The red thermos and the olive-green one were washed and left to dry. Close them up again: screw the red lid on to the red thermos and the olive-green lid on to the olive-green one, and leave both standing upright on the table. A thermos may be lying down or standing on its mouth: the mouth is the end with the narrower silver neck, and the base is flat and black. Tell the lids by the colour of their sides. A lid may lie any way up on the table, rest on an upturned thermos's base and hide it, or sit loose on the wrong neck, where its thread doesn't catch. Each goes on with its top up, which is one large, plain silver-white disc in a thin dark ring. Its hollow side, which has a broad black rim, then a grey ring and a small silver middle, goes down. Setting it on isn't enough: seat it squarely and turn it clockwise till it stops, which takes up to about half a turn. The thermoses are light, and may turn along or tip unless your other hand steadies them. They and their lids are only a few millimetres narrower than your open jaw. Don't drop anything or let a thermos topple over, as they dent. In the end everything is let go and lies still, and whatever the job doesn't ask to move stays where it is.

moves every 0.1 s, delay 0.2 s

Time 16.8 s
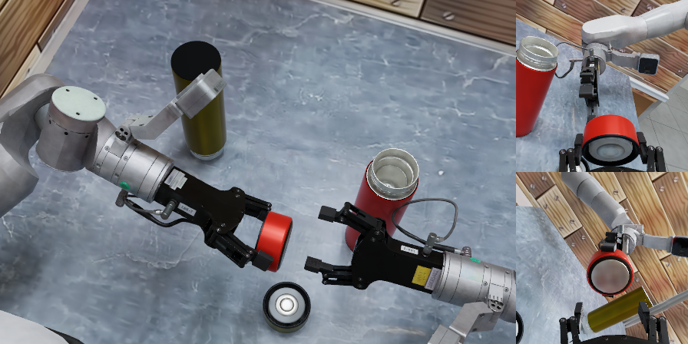C562 R516669315404501529514413548069e587621235 L506666312588526459476450417066e388662291

Re500506493
Re500506494
Re500506494
Re500506494
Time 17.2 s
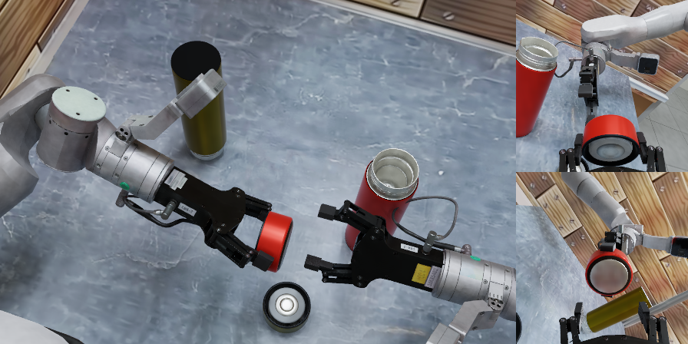C562 R516668316404501529514413548069e587622234 L506666312588526459476450417066e388662291

Re500506494
Re500506495
Re500506495
R494499500500501501500
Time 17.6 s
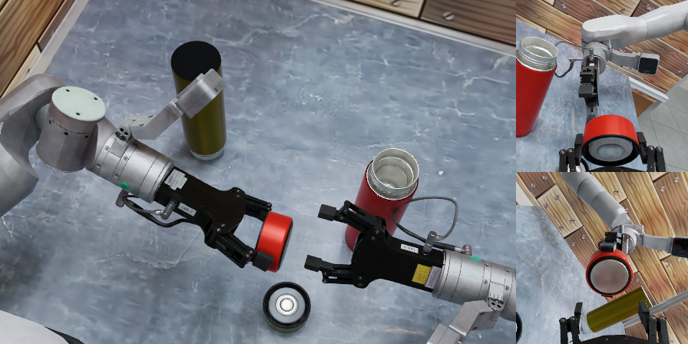C562 R516668315404501529514413548069e587622234 L506666312588526459476450417066e388662291

R487499499500502500500
R485499499e501494502
R487499498e501494504
R489497500
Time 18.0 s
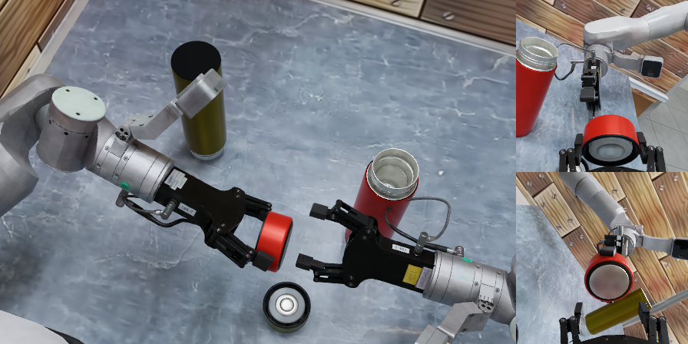C562 R512668315405500531515413548069e588622234 L506666312588526459476450417066e388662291

R488497500
R488497499
R489497498
R493498498
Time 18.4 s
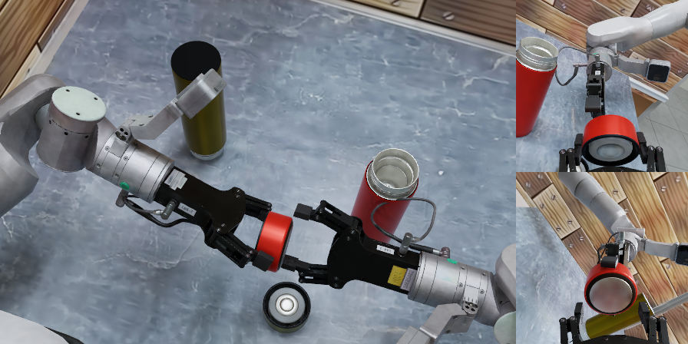C562 R508667315405501531515413548069e588620234 L506666312588526459476450417066e388662291

R495499497
R496499497
R495498497
R496498496
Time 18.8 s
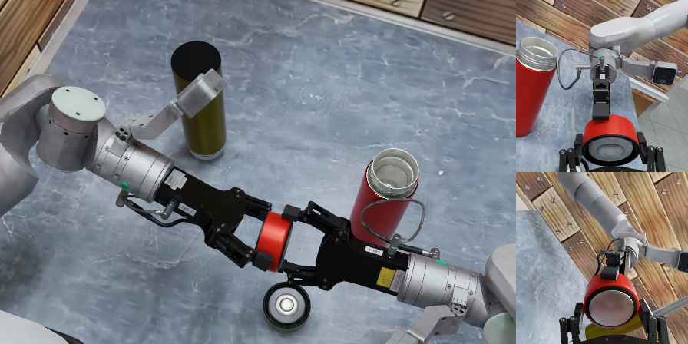C562 R504666314405500531515413548069e588619234 L506666312588526459476450417066e388662291

R497497495
R498499497
hold
hold
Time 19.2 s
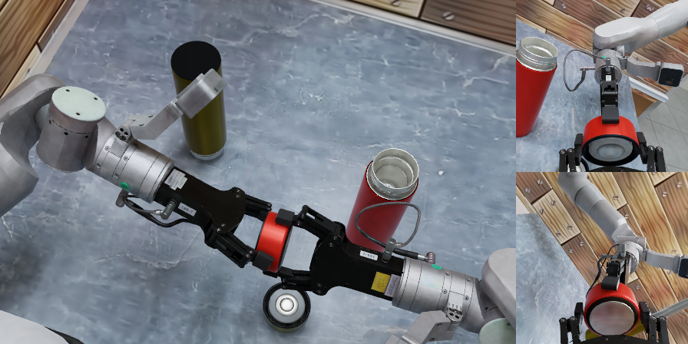C562 R503664312405500531515413548069e589619233 L506666312588526459476450417066e388662291

R501501500500500500460
R501501500500500500460
R501500501500500500460
R500500500500500500460
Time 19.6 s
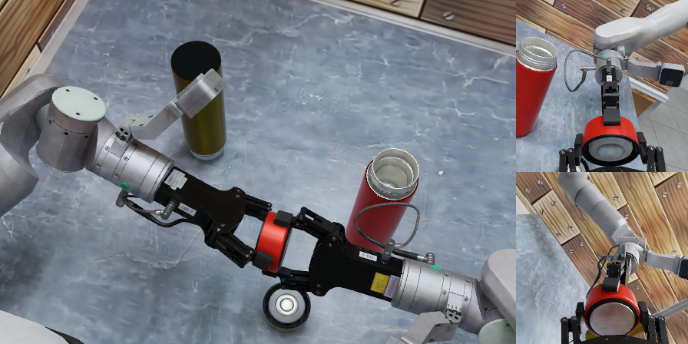C562 R503665312405500531515413548067e589619233 L506666312588526459476450417066e388662291

R500500500500500500460
hold
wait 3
L500500500500500500514
L500500500500500500506
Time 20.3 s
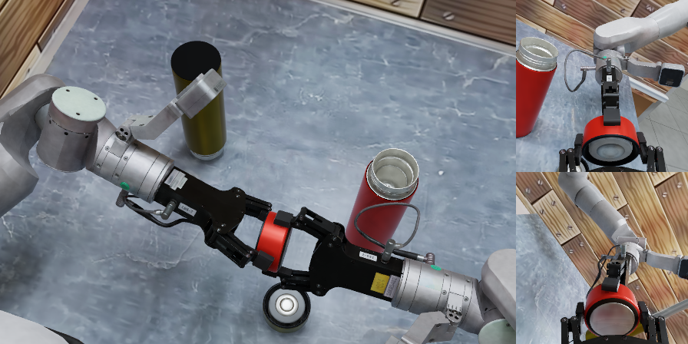C562 R503665312405500531515413548067e589619233 L506666312588526459476450417066e388662291

L500500500500500500505
hold
hold
hold
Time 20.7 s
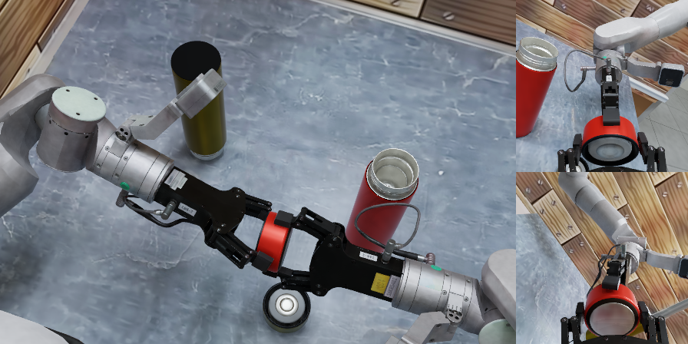C562 R503665312405500531515413548067e589618232 L506666312588526459476450417069e387662291

hold
R510500497501500499490 L492498504
R520499494502500498490 L483495508
R529493494506500493490 L487498518504497498500
R533488494510500488490 L496501525507496497500
R521488498507500493490 L499503516504497499500
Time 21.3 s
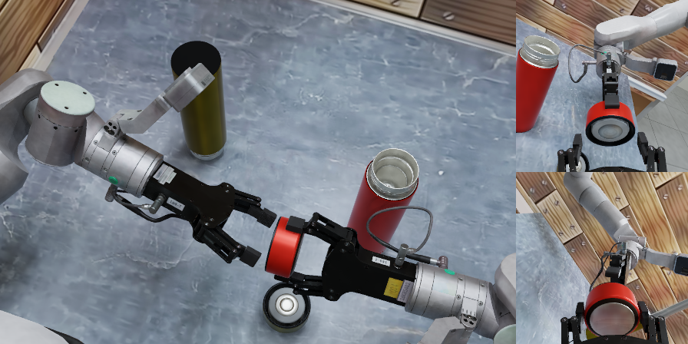C562 R508665310405503530512412546067e589617230 L502665314588525460476451416069e385661291

R519485501507499493490 L512508511506496498500
R522482500510496488490 L525514511510495497500
R519482503508498491490 L521511505506497498500
R517482505508497491490 L520511504506496497500
